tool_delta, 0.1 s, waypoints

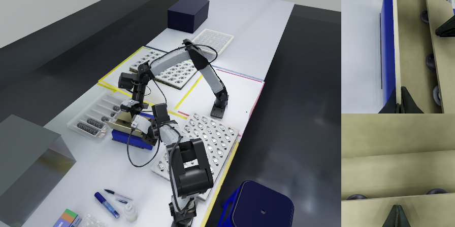R -181 790 708, -21 81 -54, -92 2 39, 0. L -122 761 593, -57 70 43, 34 -28 90, 3. Camera 888, 0 73 69, 100 0 0

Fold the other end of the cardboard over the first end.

R475490513503494502500 L496507507531527539497
